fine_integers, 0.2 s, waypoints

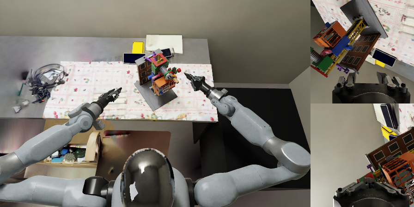R 610 -197 308, 74 67 -9, -41 33 -85, 0. L 520 177 304, 80 -40 -45, 14 85 -51, 50. Camera -1 -19 1221, 43 -1 -90, -2 -100 0
60971,-19733,30790,-12847,10642,-2120,0,52006,17742,30362,-1519,21012,-6620,4995

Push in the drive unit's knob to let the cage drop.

62290,-19384,30690,-12919,10531,-1822,0,52021,17765,30361,-1524,21000,-6634,4993
